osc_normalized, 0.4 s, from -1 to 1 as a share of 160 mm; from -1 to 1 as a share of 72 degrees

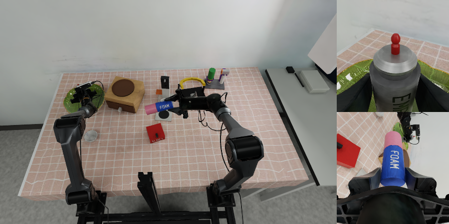R 365 -80 228, 34 82 -46, 50 26 83, 46. L 595 429 84, 84 44 -30, 46 -89 -1, 46. Camera -158 -44 950, 55 -3 -83, -6 -100 0

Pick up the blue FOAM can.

[0.002, -0.001, -0.003, 0.000, 0.000, 0.000, 0.33, 0.007, -0.006, -0.036, 0.001, 0.004, -0.002, 0.32]
